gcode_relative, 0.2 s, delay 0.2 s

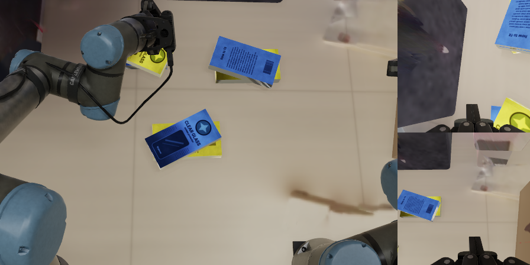R 373 -440 429, 50 2 -87, 2 -100 -2, 0. L 578 19 198, 57 -38 -73, -81 -11 -58, 0. Camera 1 -1 1236, 28 -6 -96, -1 -100 6

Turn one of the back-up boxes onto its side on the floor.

T1 G91 G1 X0.0 Y0.0 Z0.0 A0.0 B0.0 C0.0 S0.3
T2 G91 G1 X-2.4 Y-32.6 Z-33.9 A2.7 B-3.2 C-5.6 S0.0
